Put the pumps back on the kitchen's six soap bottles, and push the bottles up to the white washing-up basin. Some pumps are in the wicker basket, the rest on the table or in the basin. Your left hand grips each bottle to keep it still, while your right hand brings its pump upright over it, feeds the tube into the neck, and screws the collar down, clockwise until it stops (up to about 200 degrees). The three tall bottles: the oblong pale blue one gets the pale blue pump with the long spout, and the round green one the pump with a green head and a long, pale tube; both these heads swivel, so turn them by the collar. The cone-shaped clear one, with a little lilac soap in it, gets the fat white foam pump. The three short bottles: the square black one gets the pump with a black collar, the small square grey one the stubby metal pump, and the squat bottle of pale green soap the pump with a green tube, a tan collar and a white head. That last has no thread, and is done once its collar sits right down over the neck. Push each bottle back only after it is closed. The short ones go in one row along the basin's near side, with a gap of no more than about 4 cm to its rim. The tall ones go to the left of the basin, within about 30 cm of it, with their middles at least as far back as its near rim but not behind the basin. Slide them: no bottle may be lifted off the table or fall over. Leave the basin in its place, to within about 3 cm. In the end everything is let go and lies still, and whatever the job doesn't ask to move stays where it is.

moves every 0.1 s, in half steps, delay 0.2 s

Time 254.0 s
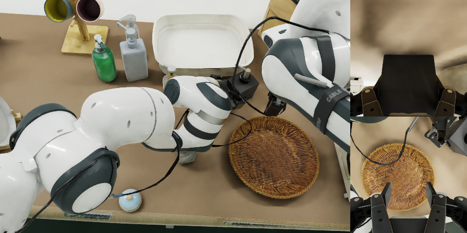C558 R571658356502600502535498594058e597578238 L566705402568558544446500584071e458621303

L497504498
L497504498
L497504498
L497504498
L497504498
L497504498
L497504498
L497504498
L497504498
L497504498
L497504498
L497504498
L497504498
L497504498
L497504498
L497504498
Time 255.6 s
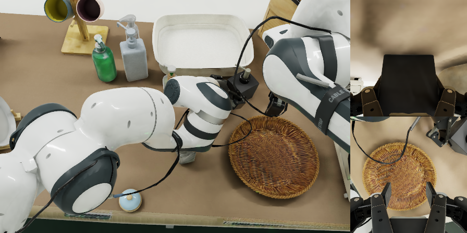C558 R571658355501600501535498594058e597578238 L566705402568559544446500584071e458621303

R500498504 L497504498
R500498504 L497504498499500502517
R500498504 L497504498499500502517
R500498504 L497504498499500502517
R500498504 L497504498499500502514
R500498504
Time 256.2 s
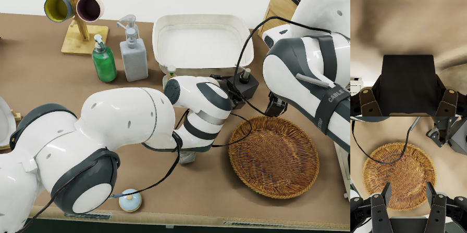C558 R571658355501600501535498594058e597578238 L566706402568559544446500584087e458621303

R500498504 L504492498
R500498504 L504490498
L504492498
L501492498
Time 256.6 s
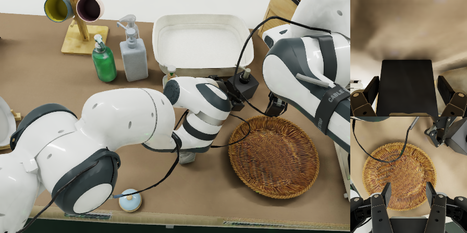C558 R571658356501600501535498594058e597578238 L566706402567559544446499584087e459621303

L501494498
L500494500
L500494500
L498496499
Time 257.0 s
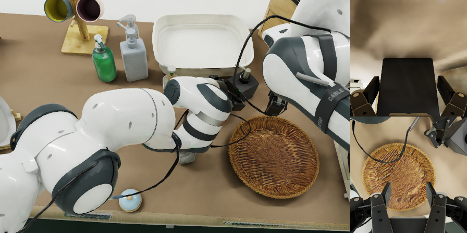C558 R571658356501600502535498594058e597578238 L566706402567559544446500584087e459621303

L493492493
L486488489
L466472476
L446456466
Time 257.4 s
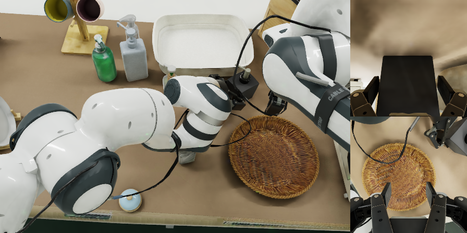C558 R571658356501600502535498594058e597578238 L566705401568559544446500584087e458619302

L451460469
L441450465
L435446464
L439456466
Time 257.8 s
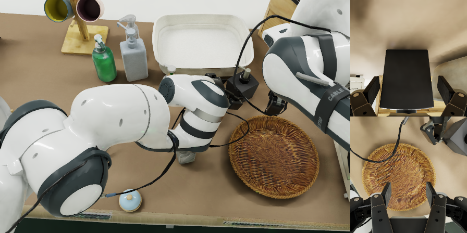C558 R571658356501600502535498594058e597578238 L561699399567559545445500583087e454613300

L435446476
L434440484
L430432491499506502500
L449450491497506501500
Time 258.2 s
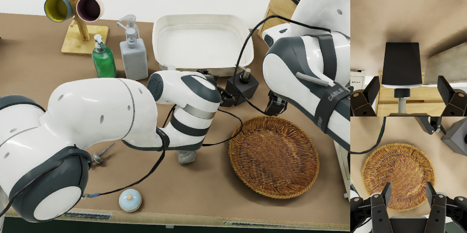C558 R571658356501600502535498594058e597578238 L552691397566559546444499583087e448605296

L446450492498506503500
L445450494497506505500
L439442499498506506500
L446450499497504505500
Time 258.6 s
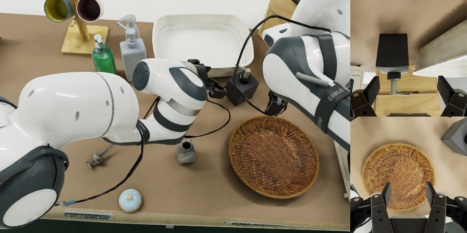C558 R571658356501600502535498594058e597578238 L544682399566560546445497583087e441598293

L442448499498504506500
L438446497499504509500
L434440499500506512500
L447452495498504511500
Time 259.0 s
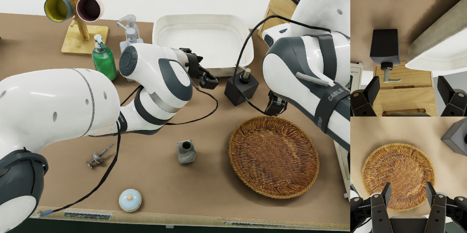C558 R571658356501600502535498594058e597578238 L536673401564562546446494584087e436593288

R480502494502494497500 L438460497498506511491
R460502489502490497500 L429468496499506513491
R440504483503486495500 L418468498501506517491
R447504483503486495500 L436476497500504514500
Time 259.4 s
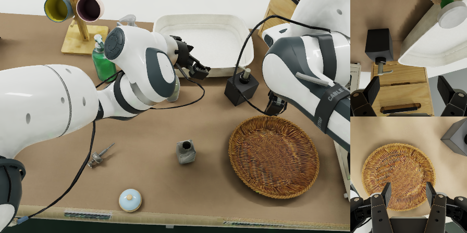C558 R570658356501600502534498594058e597578238 L527665403561565546447490584079e431589283

R436506481504484493500 L430478494499506516500
R428508478505484492500 L426482493500508519500
R416510475505480492500 L414482498501508522500
R430510477504484490500 L428484497501506517500
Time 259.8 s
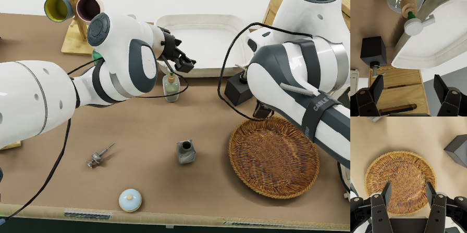C558 R560658354503600504526496597058e596578238 L516661404556569546450484585078e426586280

R428512478505484489500 L426484498500508519500
R427512480505484489500 L421484497499508523500
R417512481506482487500 L412480501502510527500
R433508486505486489500 L425482502501508522500
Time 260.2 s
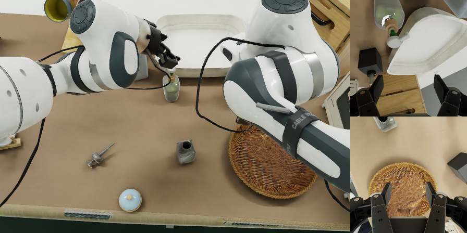C558 R548659350505600505516494599058e595578238 L505659405550574546454477586078e421584277

R428506487505484489500 L421480502499508523500
R425504488506484487500 L418482503500510526500
R413504488506482487500 L411480505500510531500
R428504490505486489500 L429482505501508524500
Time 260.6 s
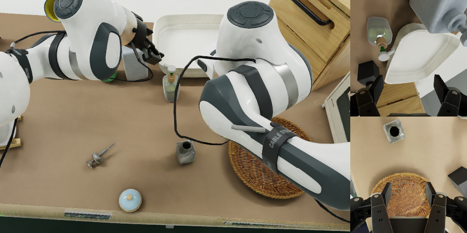C558 R537661347508599508506492599058e594578239 L493656406542579546460470587078e416583274

R424504490505484489500 L430480506500508526500
R421504490505484489500 L429478507499510528500
R411506487506482487500 L421478509499512532500
R426504489505486489500 L436478512498510525500
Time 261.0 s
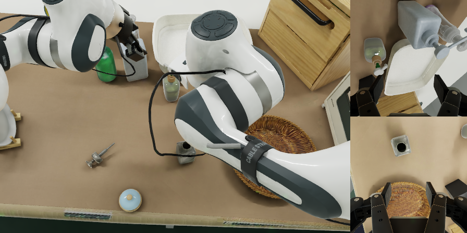C558 R526661344511599510496490599058e592578243 L481654407532583545468465588078e413582272

R425506488505484489500 L437474514497510527500
R422504489503484488500 L438476515498514529500
R413506485504482486500 L430474517497516534500
R428504487503486488500 L444476517499514528500
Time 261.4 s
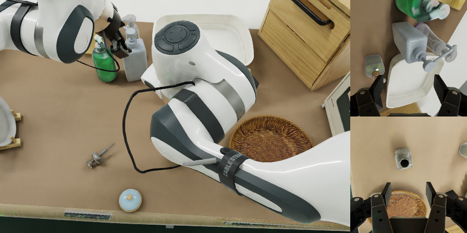C558 R514662341513598513486488598058e589578247 L471652407523587543476462589078e411582270

R426510486501486487500 L443476519497514527500
R425516488502486485500 L442476518495516530500
R416520487501482484500 L433474519495518535500
R433518491501488487500 L448476519496514528500
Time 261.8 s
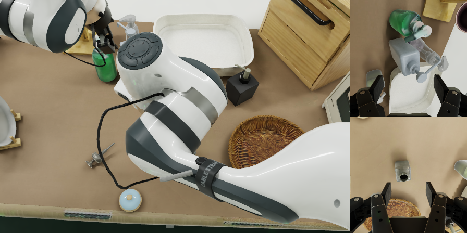C558 R503664339515598516477487596058e585579253 L462650408513590542486460591078e410582270

R430522491500488486500 L455478519497514524500
R429526496501486484500 L459482519495514523500
R419532494501484484500 L457484520496514526500
R430526494501488487500 L466484521496512521500
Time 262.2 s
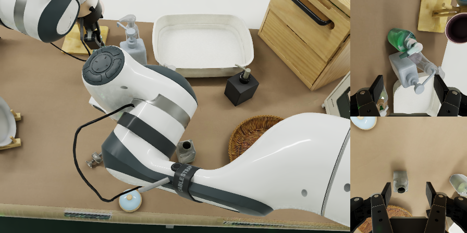C558 R492668337518597518467488594058e579582261 L454647409504592540495460592078e410582270

R428530495501488487500 L480488520496508514500
R425530495502486485500 L491492518496506510500
R416532494502484485500 L497496519497506508500
R430526494501488487500 L500496519498506506500
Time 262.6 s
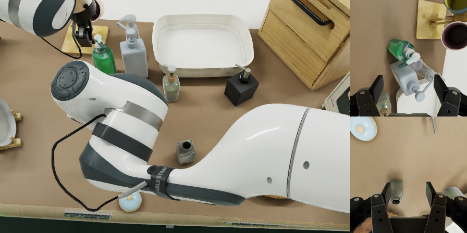C558 R482673336521596520458490590058e573586269 L450646409499592539500461592078e410582271

R428528495501488487500 L500496519498506506500
R424530497502486485500 L501494517497506505500
R415532496502484485500 L499496516497504505500
R429526496501488487500 L501496513
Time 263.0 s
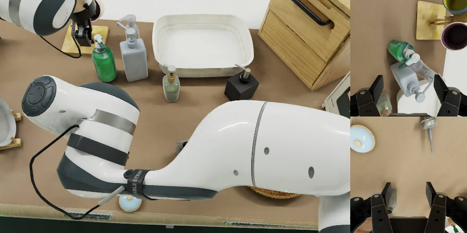C558 R471678335523595523450492586058e565592276 L450646410498592539502461592078e410582272

R427530496501488487500 L502498508
R427528499502486485500 L503500502
R427526499502484485500
R430526498500484486500 L503500495
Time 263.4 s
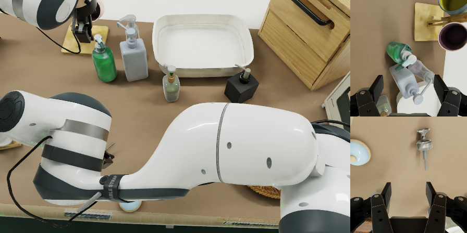C558 R460683333526593525443494582058e555600281 L450646412496592538504462592078e412582274

R451518502500490488500 L502500494
R461512506502492489500 L502500494
R469508509502492489500 L502500494
R471504508502492489500 L502500494
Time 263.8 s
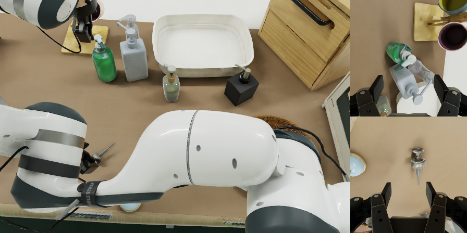C558 R451688332528593525438497578058e547608283 L450646412496592538504462592078e412582274

R473504505504492490500 L502500494
R476504504504494490500 L502500494
R481504504504494490500 L502500494
R483504504504494490500 L502500494
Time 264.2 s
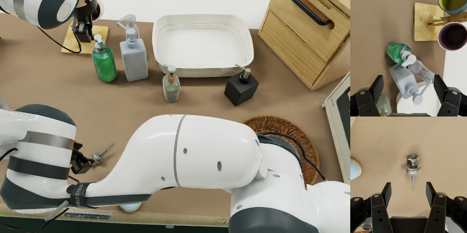C558 R447689332529592526435499576058e543613283 L450646412496592538504462592078e412582274

R485502505504494490500 L500500496
R488502504505496492500 L500500496
R492498505505496492500 L500500496
R498496503504498493500 L499502497
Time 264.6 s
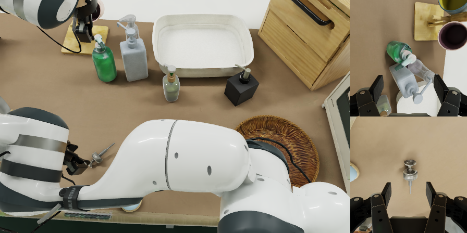C558 R444691332529592526434500575058e539617283 L450645412497593538504462593078e412582274

R501494506504498493500
R506492506504498493500
R506494506504498493500
R507494504504498493500
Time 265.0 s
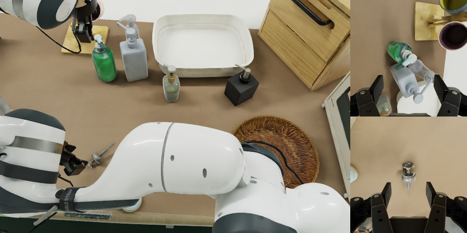C558 R443691332529592526433500575058e538618282 L450645411497593538504463593078e412582273

R503496502504498493500
hold
hold
hold
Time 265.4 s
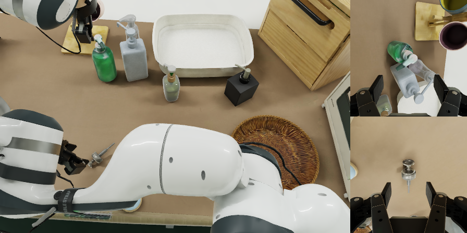C558 R444690332532591528433501574058e537619282 L450646411497593537504463593078e412582273

hold
hold
hold
hold
